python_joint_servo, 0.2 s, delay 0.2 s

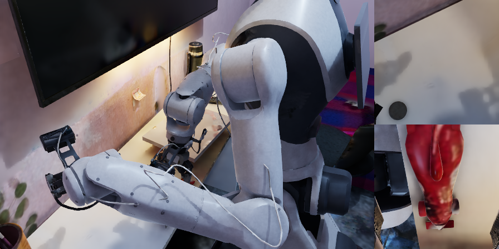R joints -25 -105 -7 -81 -34 8 74, 202 231 108, 3 28 -96, 100 2 4, 102. L joints 104 -66 -134 -116 33 -43 -65, 357 436 233, 74 -30 -61, -37 -93 0, 110. Camera -160 763 772, 41 -71 -57, -87 -50 0
right.servo_j([-0.434, -1.825, -0.114, -1.421, -0.601, 0.148, 1.293])
right.gripper.move(0.102)
left.servo_j([1.817, -1.153, -2.331, -2.017, 0.576, -0.755, -1.140])
left.gripper.move(0.110)

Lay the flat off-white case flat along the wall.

right.servo_j([-0.440, -1.406, -0.026, -1.840, -0.548, 0.411, 1.274])
right.gripper.move(0.085)
left.servo_j([1.855, -1.156, -2.129, -2.192, 0.606, -0.465, -1.228])
left.gripper.move(0.085)
